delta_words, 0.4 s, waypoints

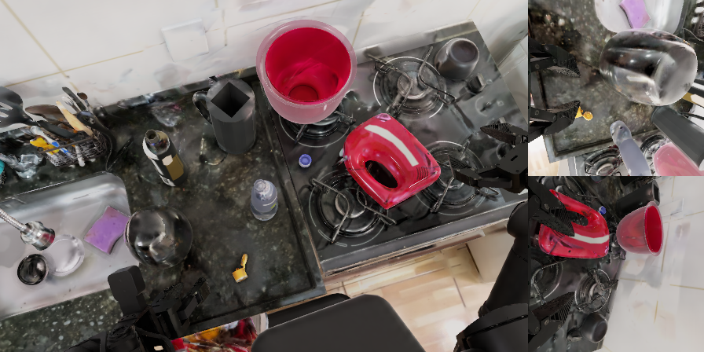R 407 868 349, -50 59 63, 78 -1 63, 95. L -153 965 60, 23 83 51, 91 -36 19, 45. Camera 1170, 0 95 30, 100 0 0

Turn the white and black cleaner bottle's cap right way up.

L right 67 down 15 away 24 tipnear 28 cw 2 close 1
